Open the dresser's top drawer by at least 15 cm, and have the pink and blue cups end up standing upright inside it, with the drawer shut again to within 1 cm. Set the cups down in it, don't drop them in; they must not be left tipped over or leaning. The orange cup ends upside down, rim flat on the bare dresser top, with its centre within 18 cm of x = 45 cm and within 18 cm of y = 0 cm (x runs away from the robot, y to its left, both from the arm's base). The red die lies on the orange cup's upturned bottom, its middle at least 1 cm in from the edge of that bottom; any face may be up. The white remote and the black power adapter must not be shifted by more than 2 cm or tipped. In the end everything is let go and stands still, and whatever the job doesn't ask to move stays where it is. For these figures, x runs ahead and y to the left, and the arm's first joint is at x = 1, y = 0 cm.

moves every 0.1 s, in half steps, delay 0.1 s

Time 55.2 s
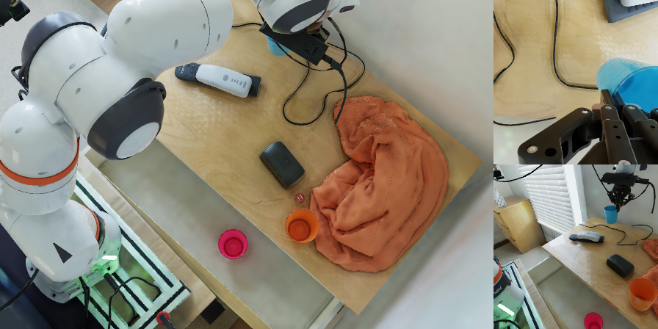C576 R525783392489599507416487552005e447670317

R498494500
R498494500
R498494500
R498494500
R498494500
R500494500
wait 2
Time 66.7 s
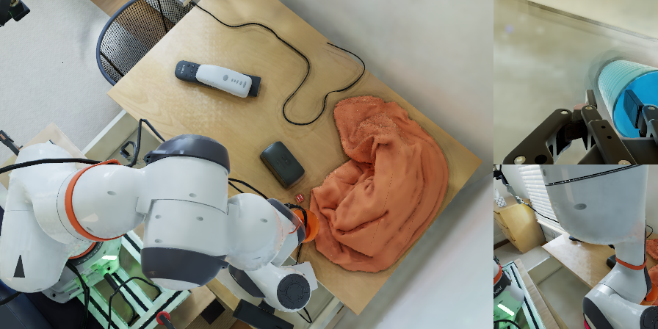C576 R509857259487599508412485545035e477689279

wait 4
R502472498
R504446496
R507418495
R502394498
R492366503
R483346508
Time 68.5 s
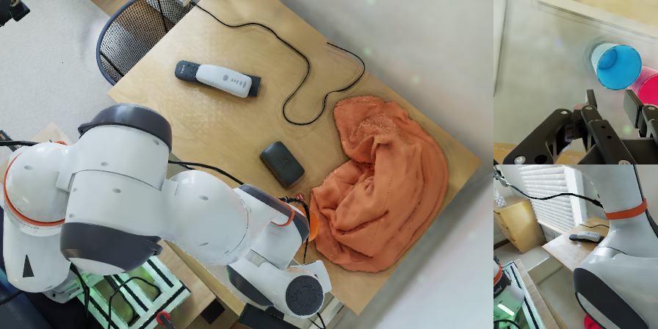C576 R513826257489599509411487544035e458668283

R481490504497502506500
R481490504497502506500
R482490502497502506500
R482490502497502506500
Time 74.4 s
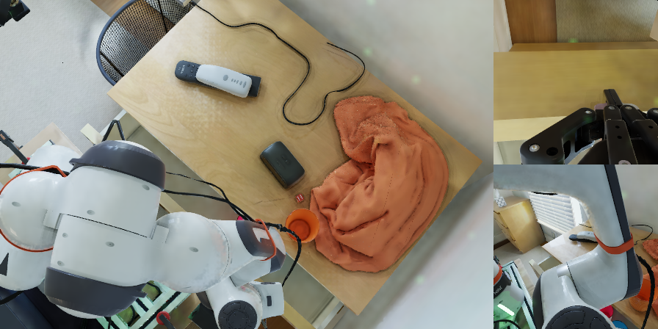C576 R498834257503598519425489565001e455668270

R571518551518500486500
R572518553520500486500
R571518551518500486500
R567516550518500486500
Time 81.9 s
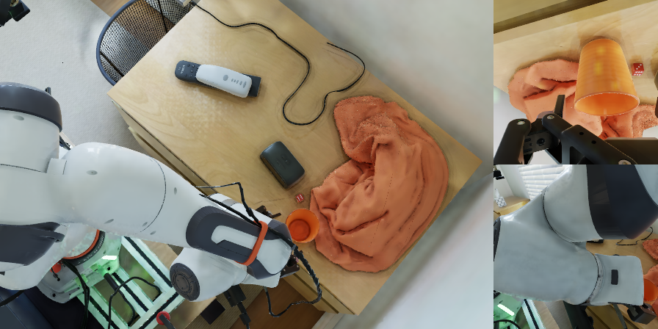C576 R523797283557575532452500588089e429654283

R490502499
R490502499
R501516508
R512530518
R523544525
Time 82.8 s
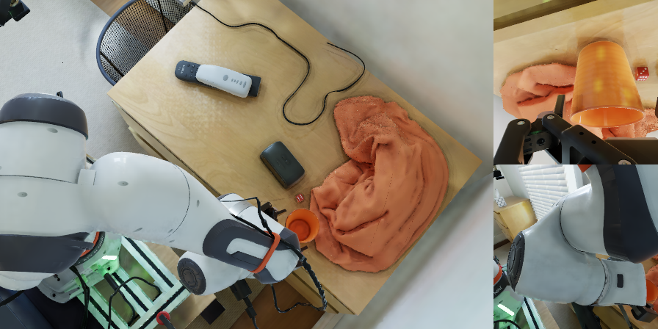C576 R527803287559574532452500588089e437657280

R529544513
R519532508
R512522503
R504514500
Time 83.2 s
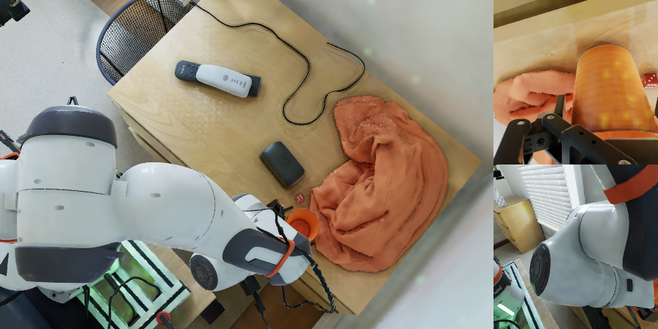C576 R531808289558574533451499587089e445660278

R500508498e509504513
R498506500496502504460e504500515
R498504502498502504460
R498502504498502504460
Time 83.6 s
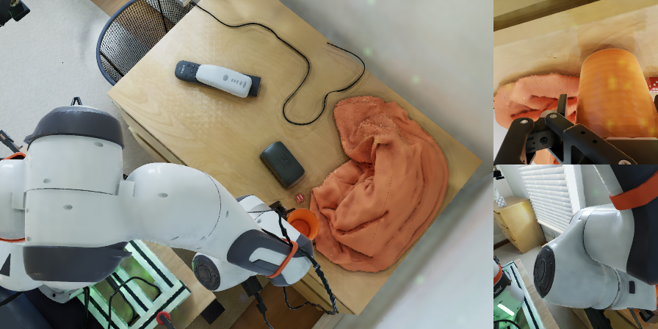C576 R532810289558574533452500587081e447661279

R496502502498500504460
R496502500498502504460
R496502500498502504460
R496502500498502504460
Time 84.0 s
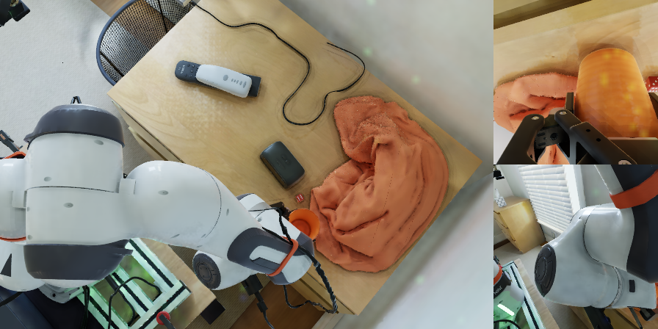C576 R532810289558574533452500587073e447661279

R496502500
R496502500
R496502500
R496502500
R494474499
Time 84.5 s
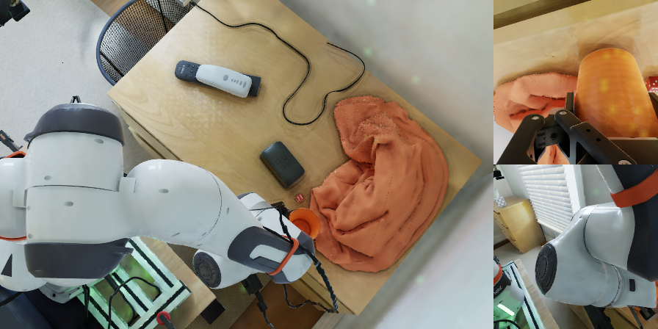C576 R532810289558575532452500588073e447661280

R494446499
R492424499
R492408501
R487424505
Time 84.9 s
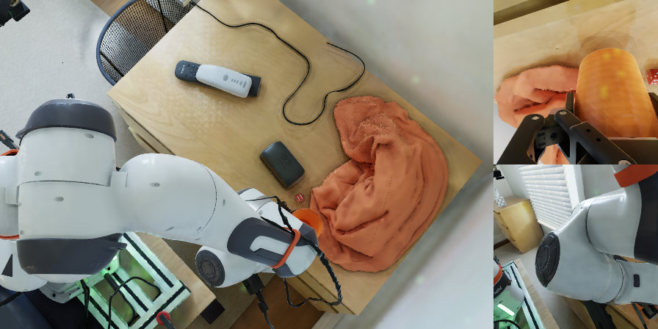C576 R533806288557576531453500588073e444660281

R481448504
R479472504
R479488504
R481492504
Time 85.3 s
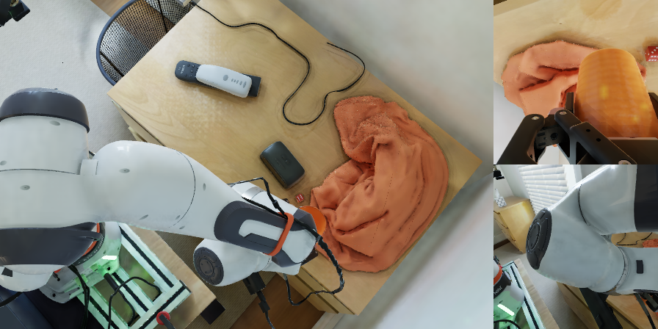C576 R534799288558576530453501589073e437657283

R483492504
R485492504
R485490504
R487490505
R487490505
R487490505
R487490505
R487490505
R489490505
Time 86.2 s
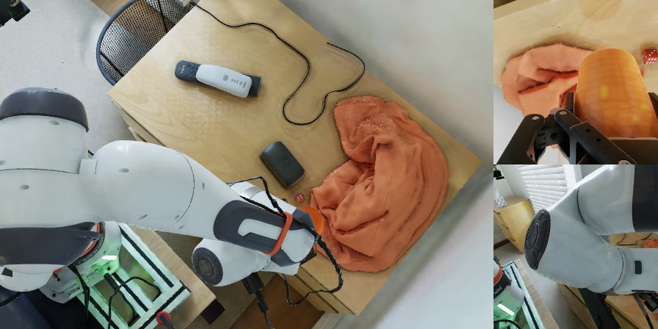C576 R533799288558576530453500588073e437657283

R492490503
R496492500
R498496498
hold
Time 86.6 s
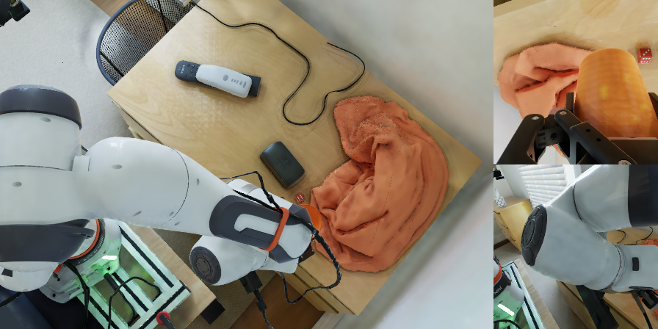C576 R532798289557576531452500588073e435656283

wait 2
R493476509501504510490
R486456518500508520490
R485454520498508518490
R478460536495512522490
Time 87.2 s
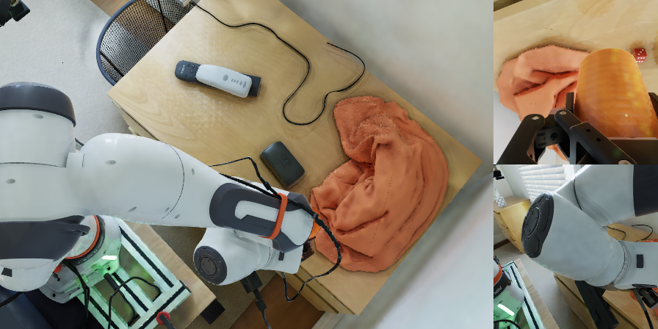C576 R531796290553579531454497589073e433656284

R476476529496510518490
R465490542497514528490
R458498551496518536490
R450502563495522546490
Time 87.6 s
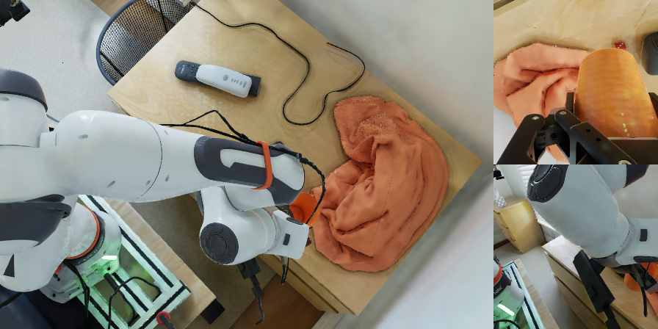C576 R528792295545585527458493591073e427654288

R443502574494524550490
R438500581492528553490e458494517
R431502587491530559490e464496516
R425502590492532564490e474496515
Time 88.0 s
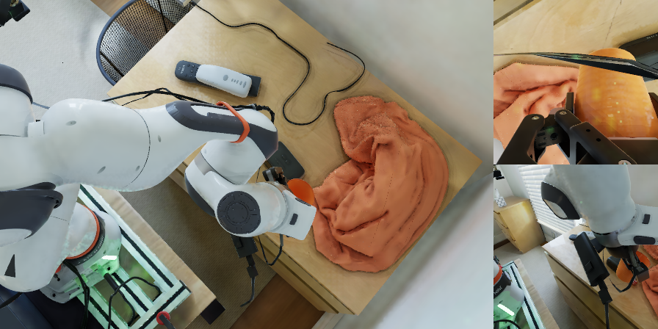C576 R523792303531593522467489594073e423653290

R421502587492532568490
R424500582490534567490
R436494577490532565490
R451492575493530560490
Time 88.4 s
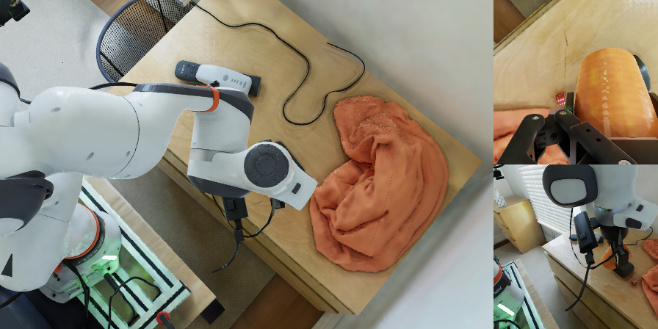C576 R512793315505599515483486598073e421653292

R461494574497526556490
R467498577500524554490
R468502581502524555490
R468504585501524557490
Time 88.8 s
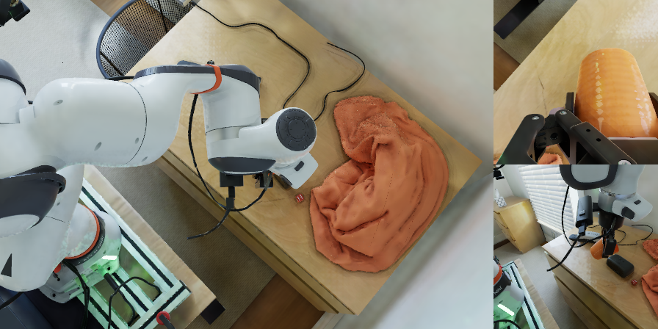C576 R503791324481598511500489599073e424654292

R467504589501522557490
R465504591501522557490
R467518589501522557490
R470534585501522559490
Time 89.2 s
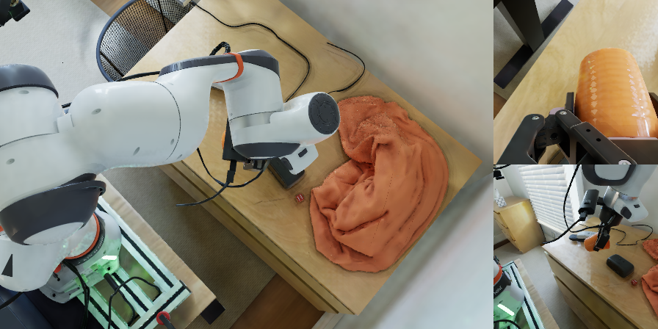C576 R496791334460591513515493599073e436657290

R478560570502518553490
R489578555503514545490
R495584542504512537490
R500570530505508529490e600570502
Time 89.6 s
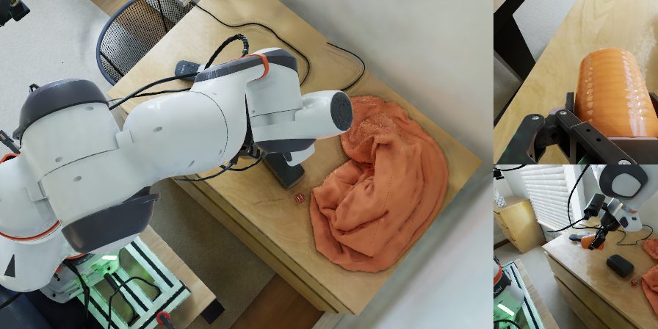C576 R491798342443581516525499597073e450663288

R505560523504506521490e578558507
R508548519502502514490
R508540519503502510490
R508536517503502508490
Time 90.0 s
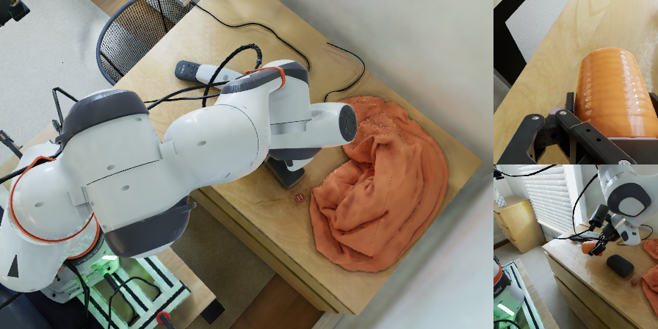C576 R490807344437576518528500596073e460670287

R509536513501502506490
R511532511
R511532511
R511532513
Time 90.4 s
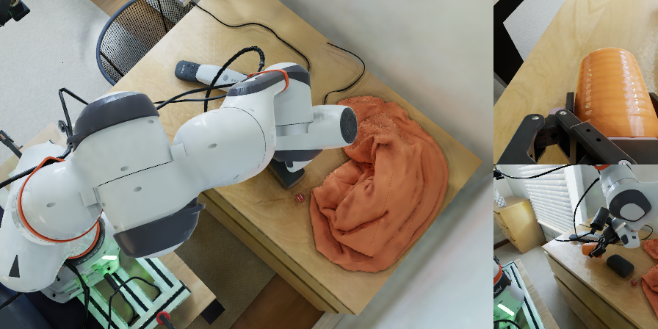C576 R490810344436575518528501596073e463673288

R511534511
R509536511
R509530511
R509526511
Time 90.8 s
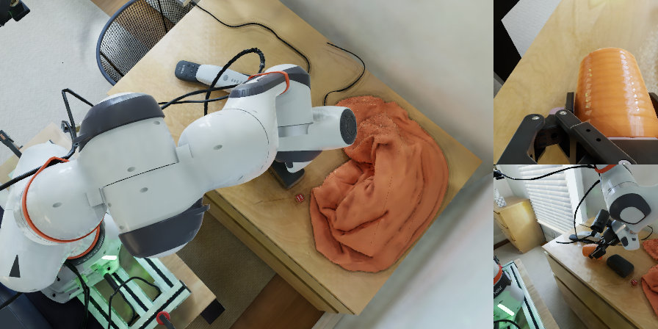C576 R490812344436575518528501596073e464674288

R509520511
R509518511
R509518509
R509518509
R509518509
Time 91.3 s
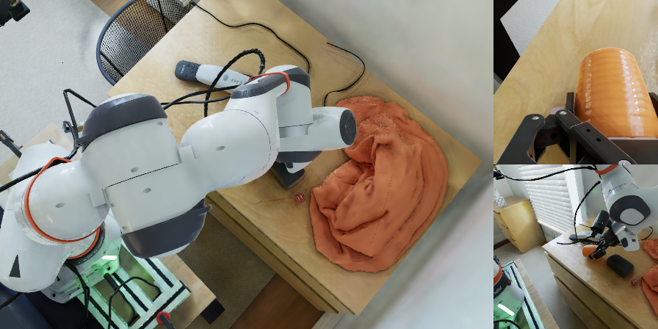C576 R490813344436574518528501596073e465675288

R507516509
R505512509
R503506506
R502506504
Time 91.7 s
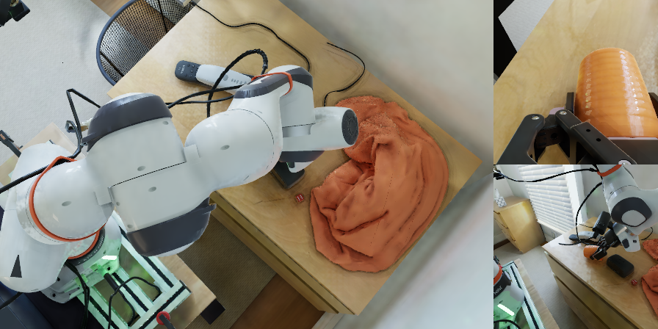C576 R491814345435574518528501596073e466676288

R500506504
R500506504
R500506504
R500506504
R500506504
R500506504
R500506504
R500506504
R500506504
R500506504502500500516
R500506504502500500516
R500506504502500500516
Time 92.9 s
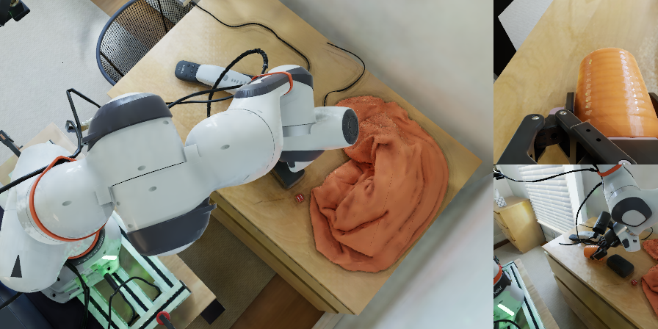C576 R491814345435574518528501596076e466676288

R500504502502500500510
hold
hold
R500494500
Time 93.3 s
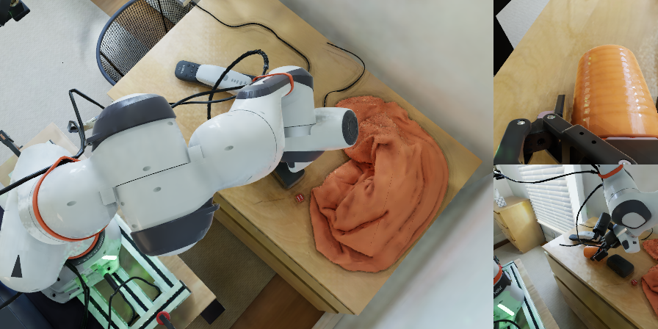C576 R491816345435574519529501596089e467677289

R498494500
R498496500
R498496500
R498496500
R510478497499500492500
R521460492496500483500
R517454492492498469500
R505454493487498456500
R487460490482498450500
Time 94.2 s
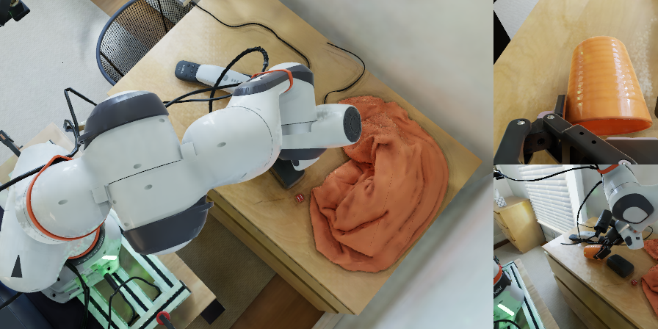C576 R496813346442579519529499596089e463674289

R471464487478500445500
R468466482477500443500
R469466476477502443500
R471466472477502443500
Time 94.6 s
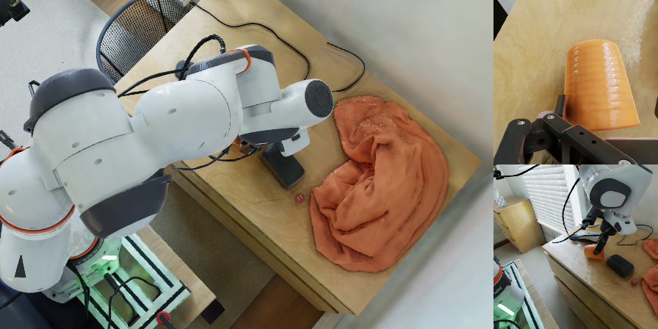C576 R496809348464592513528497596089e450664293

R473466471477502443500
R473472473477502443500
R473476477479502443500
R470486480481504443500
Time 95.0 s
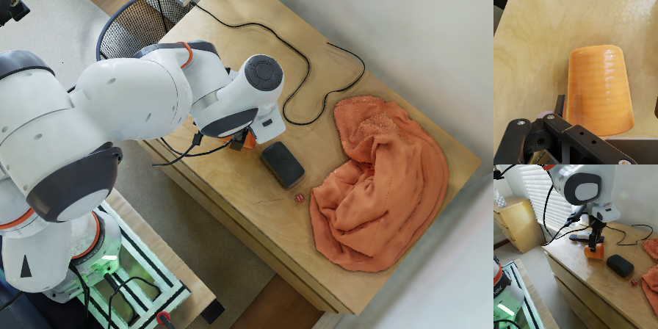C576 R495806348492600503527499596089e435657296

R468492482483504444500
R468498484485504444500
R469500488485504444500
R471500492485504442500
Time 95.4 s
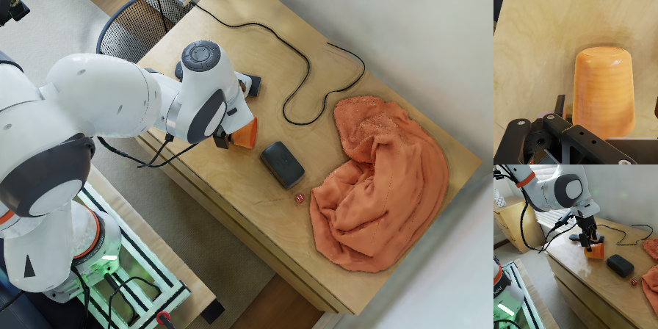C576 R492806347518598494527501596089e428655297

R474500497487504442500
R480498498488504450500
R484496498488504450500
R488496501488504450500
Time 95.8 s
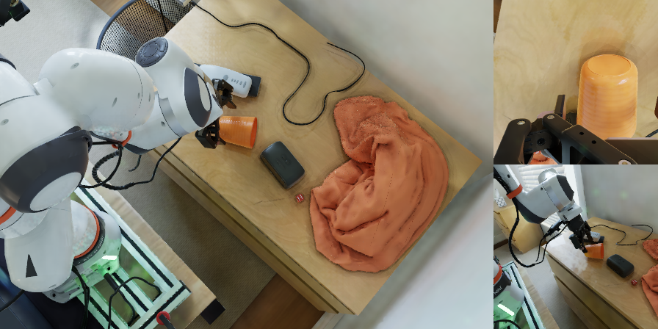C576 R488807347540591488527501596089e426655298

R490498501491502459500
R490500501490502463500
R490504497492502467500
R493504495493502477500
